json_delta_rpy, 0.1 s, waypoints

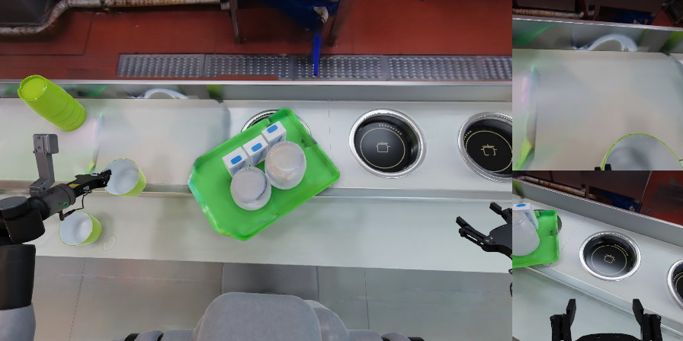R 260 -430 370, 77 28 -57, 36 -93 3, 70. L 409 460 212, 61 -21 -77, -13 -98 17, 4. Camera 153 0 1007, 31 4 -95, 1 -100 -4

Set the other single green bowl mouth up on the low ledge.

{"left": {"position": {"x": -111.4, "y": 22.1, "z": -10.9}, "rotation": {"roll": -0.2, "pitch": -0.6, "yaw": 2.2}, "grip": 0.00}}
